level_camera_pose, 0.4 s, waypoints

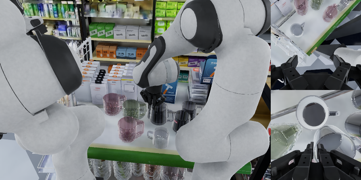R 81 717 873, -3 100 2, 90 4 -43, 7. L -345 445 756, 29 96 3, 59 -16 -79, 79. Camera 838, 0 58 82, 100 0 0
R520679468497600502590504457007 L414611439529596503559484421079

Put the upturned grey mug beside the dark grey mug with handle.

R523658462490599491585503448000 L428613446547588502561470426073
